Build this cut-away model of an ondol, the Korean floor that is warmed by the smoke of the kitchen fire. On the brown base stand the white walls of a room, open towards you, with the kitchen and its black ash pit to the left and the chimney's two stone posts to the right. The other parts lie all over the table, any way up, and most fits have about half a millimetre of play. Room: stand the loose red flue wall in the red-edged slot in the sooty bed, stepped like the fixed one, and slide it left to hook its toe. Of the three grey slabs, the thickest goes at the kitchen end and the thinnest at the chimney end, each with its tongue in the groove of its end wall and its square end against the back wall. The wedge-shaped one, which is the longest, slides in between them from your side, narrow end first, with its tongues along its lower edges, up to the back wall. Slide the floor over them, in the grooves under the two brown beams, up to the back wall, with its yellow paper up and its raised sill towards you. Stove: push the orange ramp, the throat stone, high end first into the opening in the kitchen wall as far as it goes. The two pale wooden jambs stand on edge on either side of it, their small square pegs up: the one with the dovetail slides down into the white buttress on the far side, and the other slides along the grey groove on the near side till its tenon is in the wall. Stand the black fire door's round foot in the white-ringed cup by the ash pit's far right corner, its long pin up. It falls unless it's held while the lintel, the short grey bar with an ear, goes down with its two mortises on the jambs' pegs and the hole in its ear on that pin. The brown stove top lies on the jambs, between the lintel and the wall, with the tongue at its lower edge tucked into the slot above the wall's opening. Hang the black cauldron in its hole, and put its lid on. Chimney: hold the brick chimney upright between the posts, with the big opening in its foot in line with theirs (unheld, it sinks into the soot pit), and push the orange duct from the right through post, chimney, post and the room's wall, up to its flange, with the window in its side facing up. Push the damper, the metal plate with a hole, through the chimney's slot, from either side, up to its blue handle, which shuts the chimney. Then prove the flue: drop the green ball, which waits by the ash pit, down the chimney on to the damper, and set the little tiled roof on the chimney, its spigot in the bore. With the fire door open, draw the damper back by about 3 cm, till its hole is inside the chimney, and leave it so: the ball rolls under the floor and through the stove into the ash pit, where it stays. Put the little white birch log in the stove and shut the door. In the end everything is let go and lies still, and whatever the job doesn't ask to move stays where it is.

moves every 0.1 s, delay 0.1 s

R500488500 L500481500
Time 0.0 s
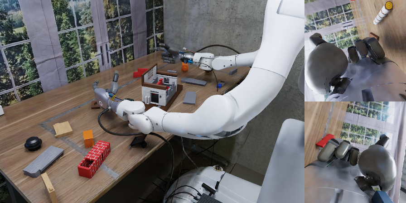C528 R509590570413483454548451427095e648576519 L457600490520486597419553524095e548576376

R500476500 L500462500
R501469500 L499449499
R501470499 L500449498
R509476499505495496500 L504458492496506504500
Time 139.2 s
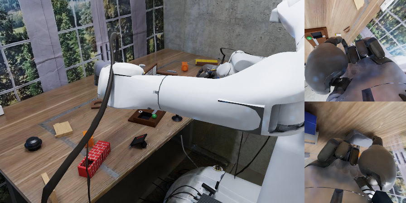C528 R567632559455586524453500412052e668583496 L472586429477591535450458576000e552538329

R500499498
R501496498
R501488498
R501482499e500502490
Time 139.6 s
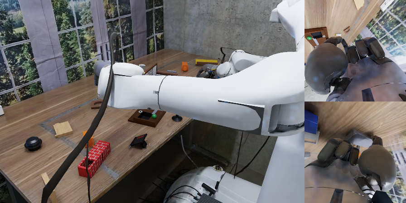C528 R567630559455586523453499412052e668583495 L472586429477591535450458576000e552538329

R501473499e499502490
R502470494
R501479497
R500492499
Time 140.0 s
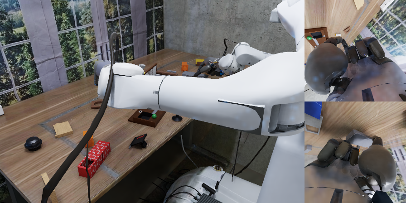C528 R568620559454585524454500411052e668584493 L472586429477591535450458576000e552538329

R500501498
R500501497
R500502496e502499506
R500503495e503497511
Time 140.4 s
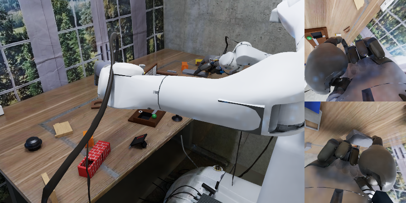C528 R568620559454586524453500412052e668584490 L472586429477591535450458576000e552538329

R500502497e504497514
R500501498e503497514
Re503497515
Re503497515
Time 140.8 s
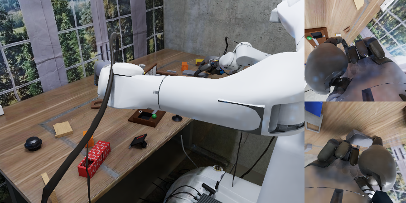C528 R568620558454586523453499412052e669584489 L472586429477591535450458576000e551537330

Re503497515
Re503497515
R499493500498499505490 L504495513501499495500
R498486499495497509490 L509491527501499489500
R499483501495496511490 L513489534501500488500
R500482503496496511490e521495489 L513490534501500488514
R500483501495496511490e520495486 L513491534501499487505e487501509
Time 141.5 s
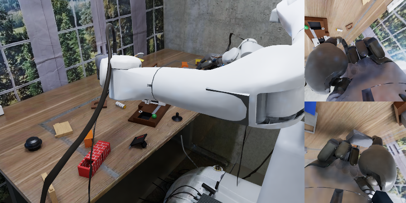C528 R566614558441579514460487409052e674583487 L476581441492592537442465573002e547535332

R500486500494496511490 L512492531501499488500e488505510
R499486501495496511490 L512488533503500489506
R499485502495497511490 L512487534502499488509
R498486501495497511490 L512489532501499488500e487508513
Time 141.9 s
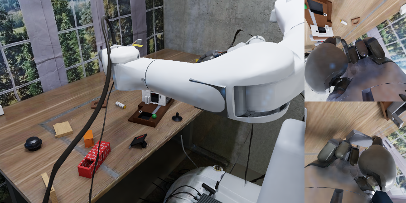C528 R564609557428570504469473409052e681581483 L480577453507592539434475571006e542536335

R497486501495497511490 L512490532501500488512e489517515
R497487501495496511490 L512486536503499487512
R497487502495496511490 L511485535503499489506
R497487502495497511490 L512487534502500489512
